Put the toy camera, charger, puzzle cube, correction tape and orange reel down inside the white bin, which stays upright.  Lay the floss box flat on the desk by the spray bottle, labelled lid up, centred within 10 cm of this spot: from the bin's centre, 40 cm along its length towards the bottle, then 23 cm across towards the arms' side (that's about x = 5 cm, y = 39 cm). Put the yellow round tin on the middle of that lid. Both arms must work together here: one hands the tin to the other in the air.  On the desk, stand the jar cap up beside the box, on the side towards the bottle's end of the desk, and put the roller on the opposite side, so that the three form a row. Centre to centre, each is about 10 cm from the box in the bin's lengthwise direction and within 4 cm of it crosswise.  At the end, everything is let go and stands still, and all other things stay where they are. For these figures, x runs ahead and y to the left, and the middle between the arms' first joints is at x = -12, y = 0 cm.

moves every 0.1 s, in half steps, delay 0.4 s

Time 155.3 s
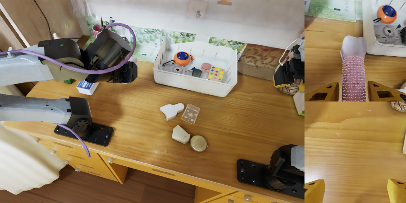C555 R608603334503598520599500484065 L478604351532566568595476479027

L435568516506440499490
L447576514506442499490
L461562515508450497490
L482554514511464491490
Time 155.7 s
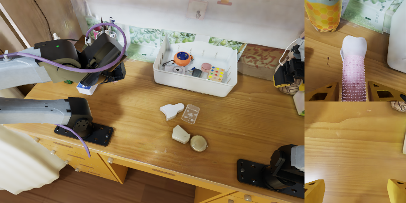C555 R608603334503598520599500484065 L466606354512564576597475505027

L498546516514476484490
L504546516514484482490
L508538517514488484490
L512528517514490484490
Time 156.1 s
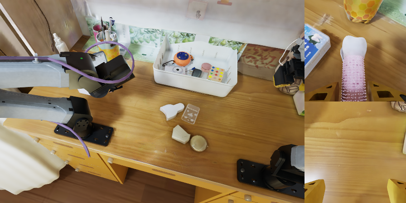C555 R608603334503598520599500484065 L458620354488566574594484529027

L512520517512490486490
L512514517512492486490
L510510515511494489490
L508510513511494489490
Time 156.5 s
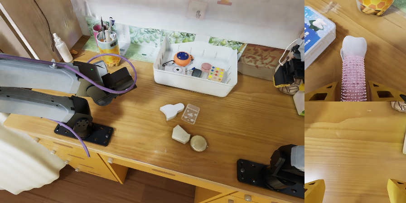C555 R608603334503598520599500484065 L456629354485566574592483535027

L506510513511494491490
L505510511509496493490
L505510511509496493490
L505502511509496493490
